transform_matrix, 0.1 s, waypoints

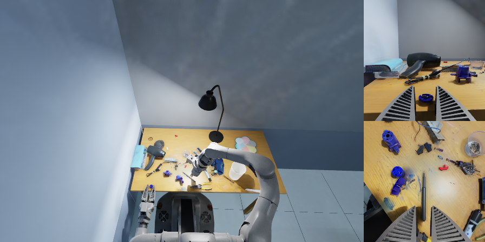R 474 -31 93, 12 16 -98, 80 -60 0, 25. L 397 279 17, 100 -5 -3, -5 -100 0, 37. Camera -68 74 1279, 67 -1 -74, 2 -100 3
right matrix: 0.589 0.799 0.123 0.474 0.782 -0.602 0.162 -0.031 0.203 0.001 -0.979 0.093; gripper: 0.025
left matrix: 0.034 -0.046 0.998 0.397 0.001 -0.999 -0.046 0.279 0.999 0.003 -0.033 0.017; gripper: 0.037

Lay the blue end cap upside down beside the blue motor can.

right matrix: 0.594 0.795 0.125 0.473 0.778 -0.607 0.163 -0.032 0.205 0.000 -0.979 0.092; gripper: 0.026
left matrix: 0.037 -0.046 0.998 0.401 0.000 -0.999 -0.046 0.277 0.999 0.001 -0.037 0.013; gripper: 0.039
